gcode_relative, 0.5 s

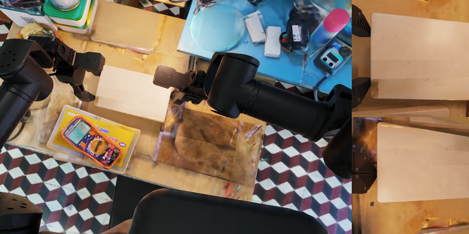R 375 78 67, 2 35 -94, 100 -6 0, 0. L 372 347 58, -1 -18 -98, -100 2 1, 73. Camera 153 40 921, 18 3 -98, 16 -99 0

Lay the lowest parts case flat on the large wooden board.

T1 G91 G1 X-3.9 Y-27.5 Z6.1 A-0.2 B-0.1 C0.1 S0.0
T2 G91 G1 X-4.2 Y-27.5 Z6.1 A0.0 B0.0 C0.0 S72.5
